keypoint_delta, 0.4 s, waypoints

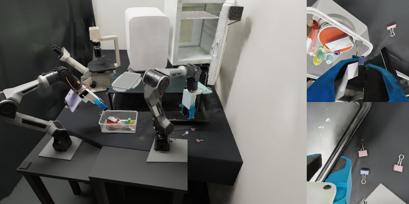R 207 715 868, 10 99 6, 52 0 -85, 32. L -269 673 887, 39 87 30, -61 0 80, 13. Camera 786, 1 58 81, 100 -1 0

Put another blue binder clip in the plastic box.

R500500500498500503503500496 L531522477516509450494506467
